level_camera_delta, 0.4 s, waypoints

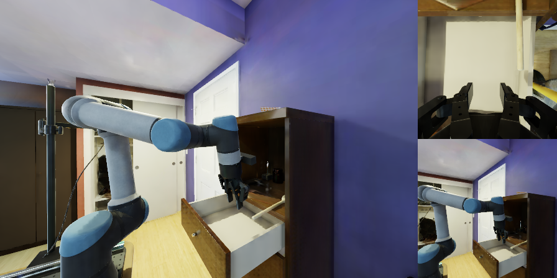R 92 223 476, 15 96 22, 53 11 -84, 40. Camera 497, 0 0 100, 100 0 0

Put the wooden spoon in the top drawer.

R594493496495496485501
